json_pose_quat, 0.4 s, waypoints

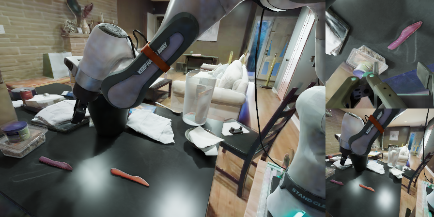R 698 276 249, 56 11 -82, -70 59 -40, 60. Camera 159 505 522, 52 -74 -41, -80 -59 6
{"arm": {"position": [0.698, 0.276, 0.249], "rotation": [0.287, -0.444, 0.844, -0.087], "gripper": 0.060}}

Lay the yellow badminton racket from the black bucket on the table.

{"arm": {"position": [0.667, 0.172, 0.414], "rotation": [0.216, -0.673, 0.694, -0.137]}}
